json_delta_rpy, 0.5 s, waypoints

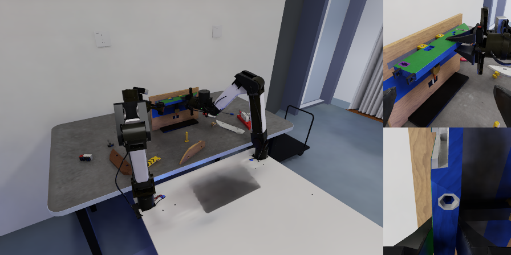R 471 -104 191, 96 28 -5, -4 -2 -100, 15. L 340 104 251, 56 -80 -23, -82 -58 1, 88. Camera -577 430 666, 75 -43 -49, -50 -87 0

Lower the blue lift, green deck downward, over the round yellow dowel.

{"right": {"position": {"x": 0.0, "y": 0.0, "z": 16.3}, "rotation": {"roll": 1.1, "pitch": -2.7, "yaw": -0.4}, "grip": 0.00}, "left": {"position": {"x": 0.1, "y": 0.1, "z": 0.1}}}
